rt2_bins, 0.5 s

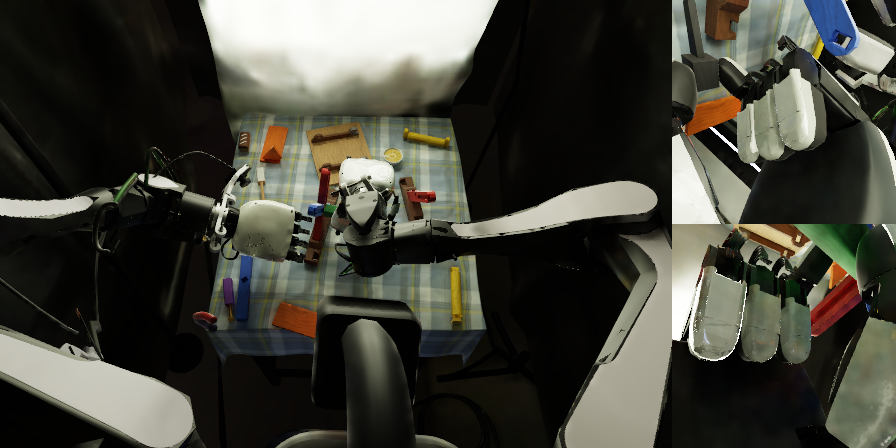R 408 18 76, 18 67 -72, -97 25 -1, 19, tips 45 94 66, 46 49 71, 24 75 6, 38 73 -9, 50 73 -26. L 337 133 57, -20 -11 -97, -13 -98 14, 16, tips 39 -93 70, 39 -50 72, 23 -73 11, 38 -73 -4, 48 -73 -18. Camera -12 25 755, 50 1 -86, 3 -100 1

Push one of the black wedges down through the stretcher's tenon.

0 128 128 128 128 128 128 255 128 128 128 128 128 128 128 128 128 128 128 128 128 128 128 132 124 148 103 181 167 255 128 128 128 128 128 128 128 128 128 128 128 128 128 128 128
